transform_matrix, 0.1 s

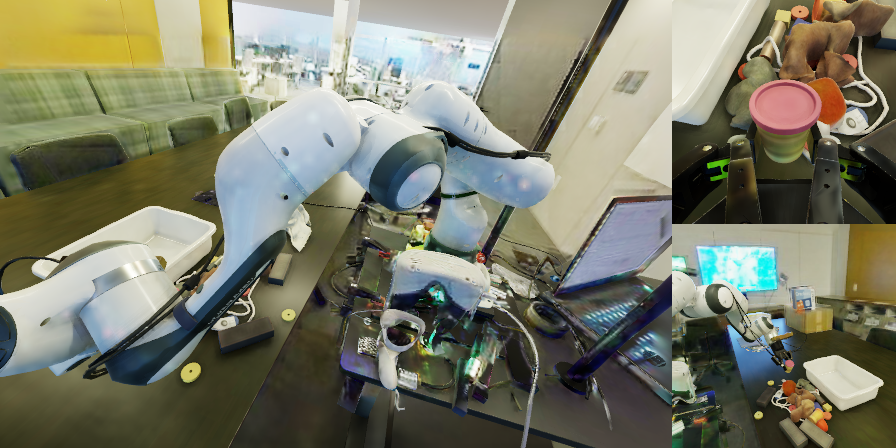R 585 344 113, 20 -68 -70, -95 -30 3, 43. Camera 183 647 634, 16 -83 -53, -95 -28 15
matrix: 0.232 -0.953 0.197 0.585 -0.664 -0.303 -0.684 0.344 0.711 0.028 -0.703 0.113; gripper: 0.043

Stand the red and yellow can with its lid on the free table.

matrix: 0.327 -0.870 0.369 0.585 -0.521 -0.492 -0.698 0.372 0.788 0.036 -0.614 0.101; gripper: 0.004
